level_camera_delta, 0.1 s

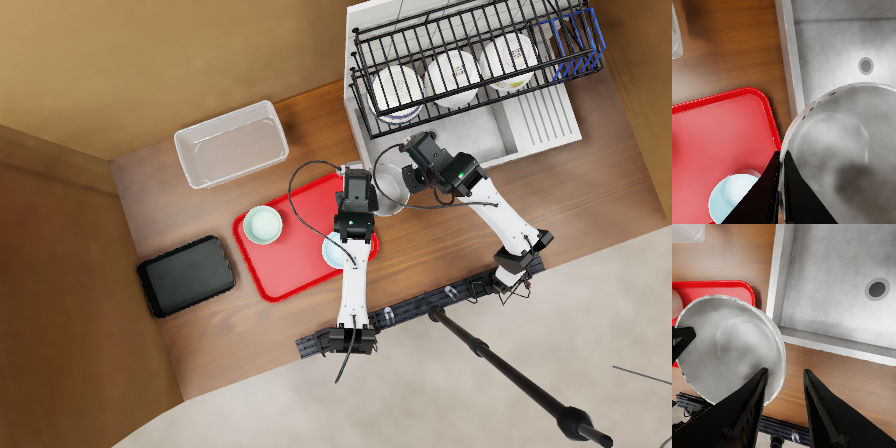R 190 1061 179, -22 97 13, 90 15 40, 33. L 54 1097 141, 9 91 41, 98 -16 14, 5. Camera 1306, -1 100 5, 100 1 0

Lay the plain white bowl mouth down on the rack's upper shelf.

R496519497499500501501 L500500500500500500495
